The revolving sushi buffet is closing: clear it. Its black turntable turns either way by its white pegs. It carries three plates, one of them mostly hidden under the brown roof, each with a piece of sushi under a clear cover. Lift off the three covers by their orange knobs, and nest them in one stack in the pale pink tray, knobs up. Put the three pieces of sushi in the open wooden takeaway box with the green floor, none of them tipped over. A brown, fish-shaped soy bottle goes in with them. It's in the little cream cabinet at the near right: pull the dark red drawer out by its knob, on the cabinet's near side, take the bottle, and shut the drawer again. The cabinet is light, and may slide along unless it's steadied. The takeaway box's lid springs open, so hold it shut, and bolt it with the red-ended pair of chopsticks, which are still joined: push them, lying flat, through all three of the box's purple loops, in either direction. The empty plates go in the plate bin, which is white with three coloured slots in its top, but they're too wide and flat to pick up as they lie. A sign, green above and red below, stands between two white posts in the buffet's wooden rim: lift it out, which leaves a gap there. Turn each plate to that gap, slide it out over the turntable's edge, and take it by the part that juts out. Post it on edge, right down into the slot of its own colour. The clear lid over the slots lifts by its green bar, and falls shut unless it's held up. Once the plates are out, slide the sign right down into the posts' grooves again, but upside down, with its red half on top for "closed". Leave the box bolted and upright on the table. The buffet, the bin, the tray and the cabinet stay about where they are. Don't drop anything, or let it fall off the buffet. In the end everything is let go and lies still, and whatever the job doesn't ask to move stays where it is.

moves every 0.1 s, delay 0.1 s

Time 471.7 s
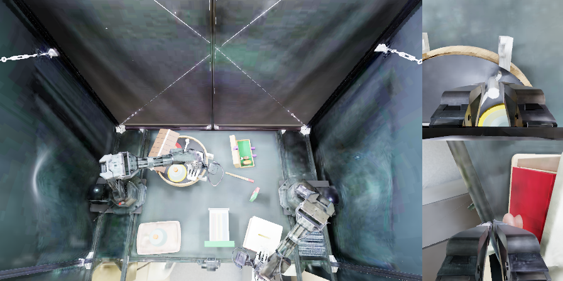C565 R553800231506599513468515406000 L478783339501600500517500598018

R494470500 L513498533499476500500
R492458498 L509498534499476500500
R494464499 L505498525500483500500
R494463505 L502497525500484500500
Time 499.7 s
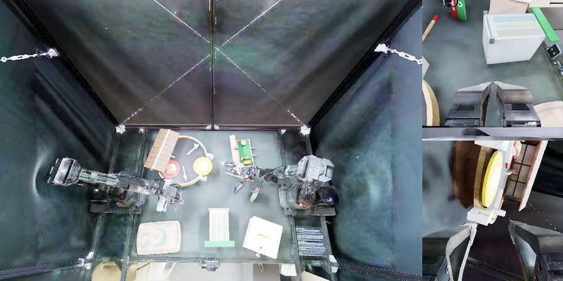C565 R506781347407516531520598508039 L465771290576561478519511597000

R479512487492494522500 L519513466499498494500
R485511488493495517500 L519514466500497494500
R490510489495496513500 L519513466500497495500
R493505491497497508500 L521510465500496494500
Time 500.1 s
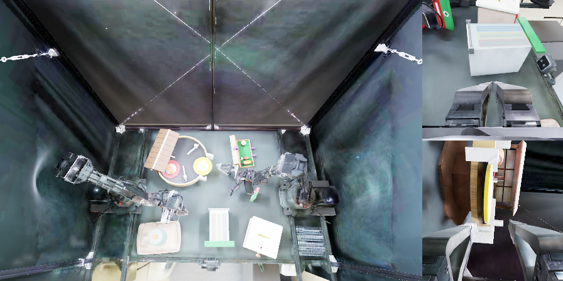C565 R502785345404503528503600502039 L470775279580556478518512598000

R495501492498497505500 L523508465500495493500
R496498494498498503500 L523508464501495492500
R496498494499498502500 L522507464501495492500
R497497495 L520511466502494492500
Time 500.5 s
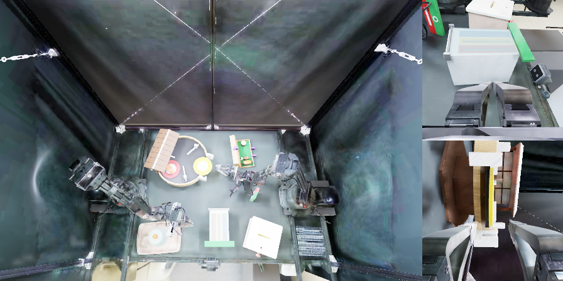C565 R502786344404501527501600502039 L476778267585549483514511598000

R497497495 L517515467504493492500
R498498495 L512511478503495494500
R498498496 L509512482504496494500
R498499498 L509512485504495494500
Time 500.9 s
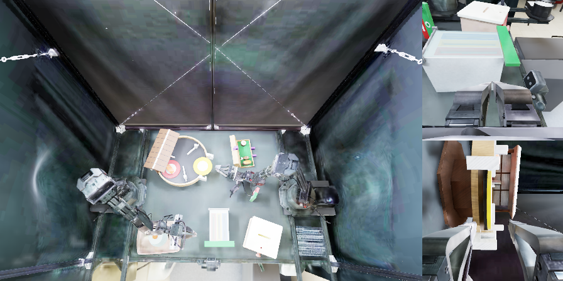C565 R501786343403499526500600501039 L480782259589543490508507599000

L508513484504495494500
L505511484504497495500
L505509488503497496500
L505509492503497496500
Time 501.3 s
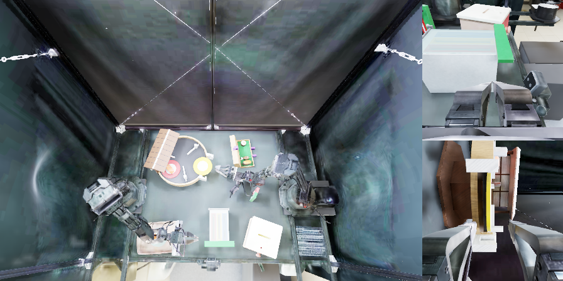C565 R501786343403499526499600501039 L481786254592538496503503600000

L505507492502498496500
L504506492502499497500
L504505493502498497500
L504505492502498497500
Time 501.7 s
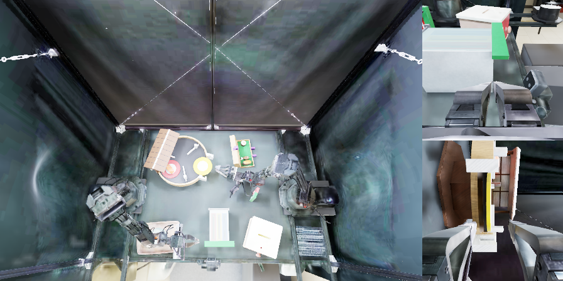C565 R501786343403499526499600501039 L482788252593536499501501600000

L503505493502499497500
L503503495
L503501498
L503500499
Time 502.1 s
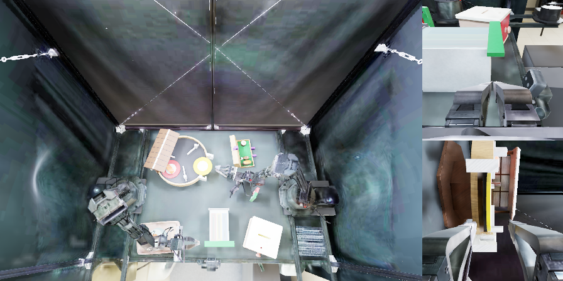C565 R501786343403499526499600501039 L482789250594534500499500600000

L502500499
L502499498
L502499499
hold
hold
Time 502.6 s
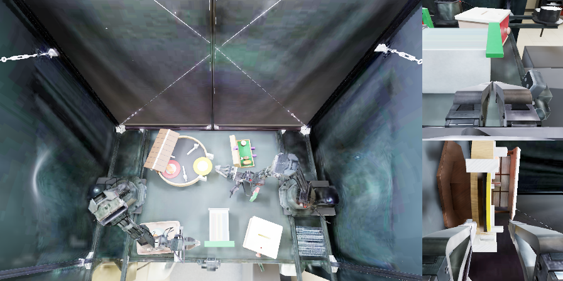C565 R501786343403499526499600501039 L483789250594534500500500600000

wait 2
R497499500
R494499501
R489500502
R486500502
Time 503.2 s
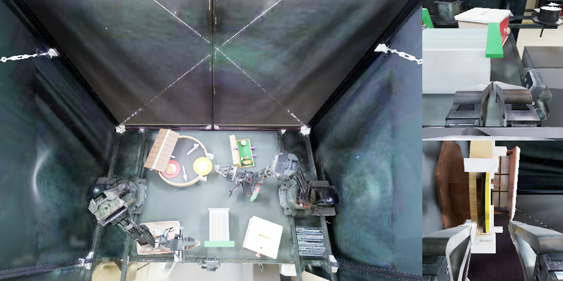C565 R498785344403499526499600501039 L483789250594534500500500600000

R488501501
R489501500
R491501500
R491500500
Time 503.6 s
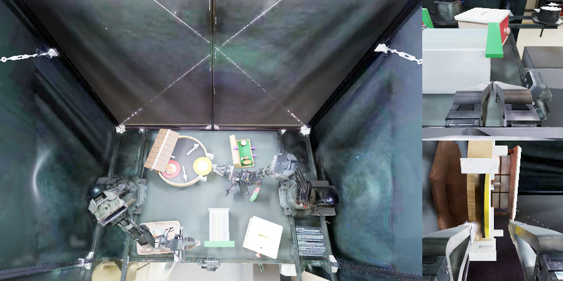C565 R495785344403499526499600501039 L483789250594534500500500600000

R491500500
R493500499
R493499499
R493499500
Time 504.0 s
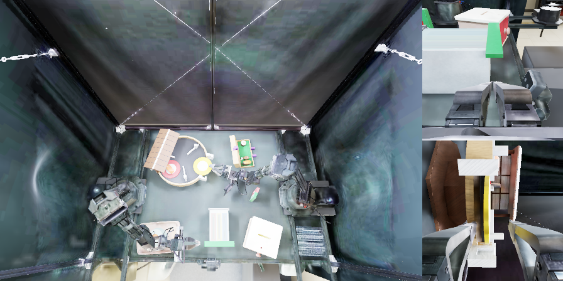C565 R493785345403499526499600501039 L483789250594534500500500600000

R494500499
R497501499
R498501498
hold
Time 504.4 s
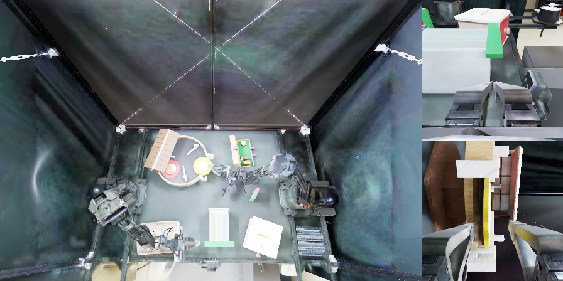C565 R492785345403499526499600501039 L483789250594534500500500600000

hold
hold
hold
hold
hold
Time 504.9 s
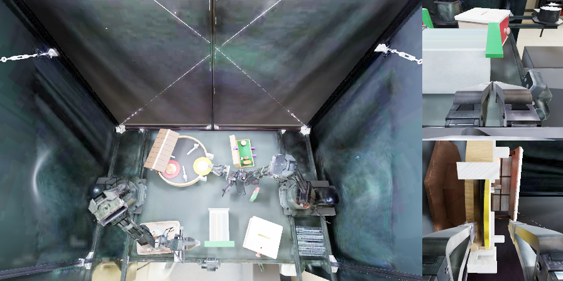C565 R491785344403499526500600501039 L483789250594534500500500600000

hold
R500499500499500500462
R500498500499500500462
R500498500500500500476
R500496500
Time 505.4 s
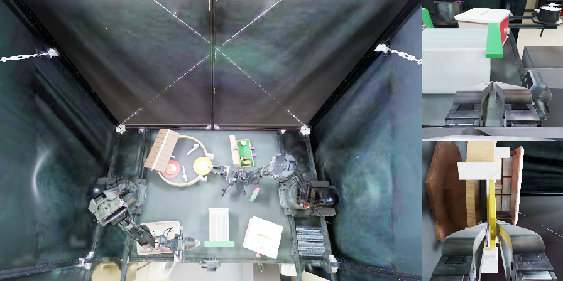C565 R491786344403500526500600500006 L483789250594534500500500600000

R500496500
R500495501
R500495500
R500494501
R500491500 L501501500
R501486501 L503501500
R504475498 L510501501
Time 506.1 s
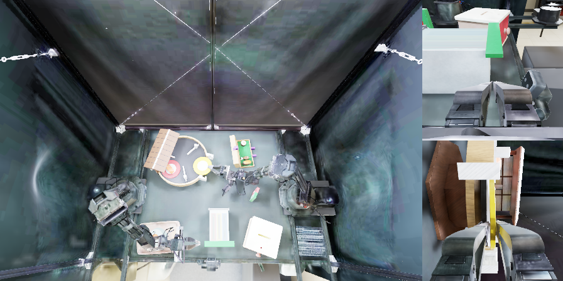C565 R491784344403500526500600500005 L483789250594534500500500600000

R508469495500500500496 L516501501
R516469488498498497496 L523498503
R522474482497497494496 L526495503
R528481477496497488496 L522482503501499498500
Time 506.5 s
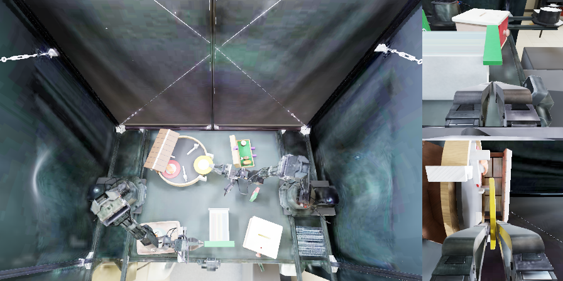C565 R495774342403503525503600499005 L489788249594534500500500600000

R531486474494496485496 L517470501500499497500
R530491475494497484496 L509459502500500495500
R528494478495497484496 L505453504499500493500
R523497481496498486496 L504455506498499493500
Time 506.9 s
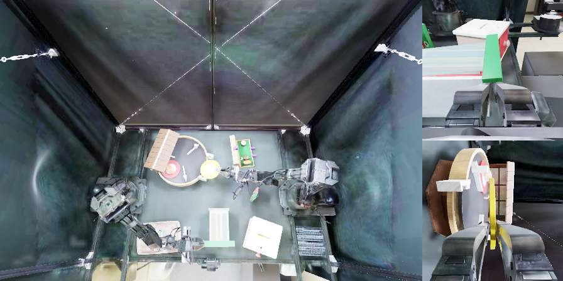C565 R505768332405523520521597492005 L493777250596529500501499600000

R524497482496498485496 L503456512499499493500
R527496480496498483496 L502456516499499493500
R522497483497498486496 L502466516500499495500
R523497481498498485496 L501470519500499495500
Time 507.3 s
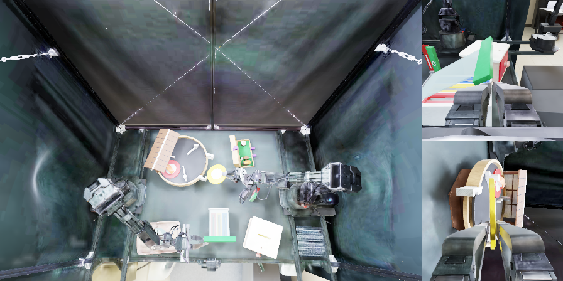C565 R512765327408537516536593489005 L493765252597523500500500600000

R527498479498498482496 L500469523501499494500
R530493475498497480496 L500466529501499493500
R529489474498497480496 L501467532501500493500
R529488476499498480496 L500472534501500494500
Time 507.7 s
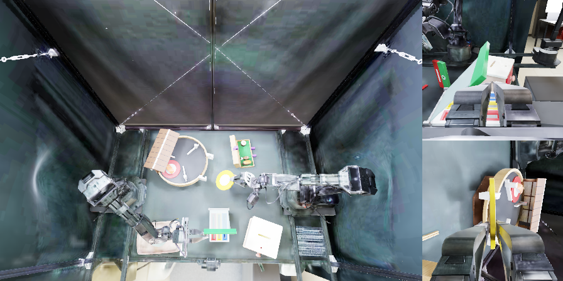C565 R523764318418557512555582488005 L493754260599516500500500600000

R529488476500497480496 L500475535501499494500
R526489474501496481496 L500481530500499495500
R522490471501495481496 L499487524501500496500
R515492467503494481496 L499494515
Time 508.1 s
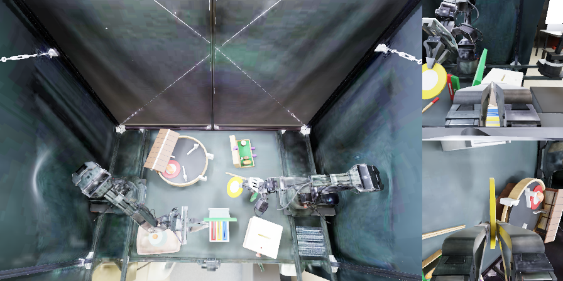C565 R533760309433574508573568491005 L494746270600509500500500600000

R510493464504493481496 L499499509
R505495462505492481496 L500502504
R502496461506492481496 L500503503
R501497460507492482496 L500503503
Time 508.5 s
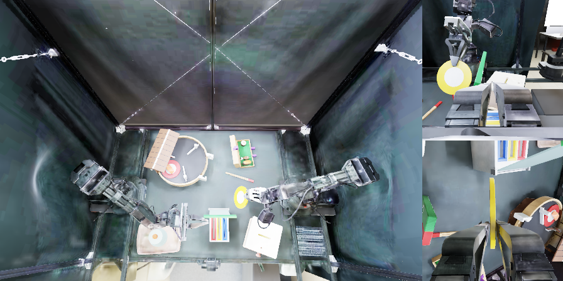C565 R536757296449586506586551501005 L494745271600508500500499600000

R501498460508493482496 L500503503
R501497460510494483496 L500502503
R501497460511495484496 L500502502
R500496460512496485496
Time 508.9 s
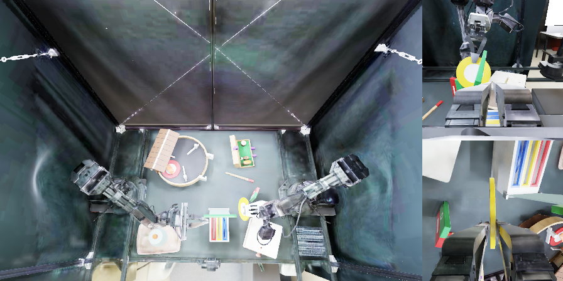C565 R538755282467593512594532511005 L494745272600509500500499600000

R499496462512497485496
R491496466512500487496
R484497470511503489496
R474498476509505492496
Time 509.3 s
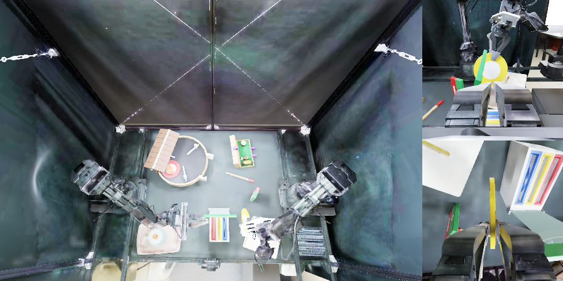C565 R536753269481595524598516515005 L494746272600509500500499600000

R467498479506506495496
R463498483504506498496
R462499486502506499496
R462502494501506499496
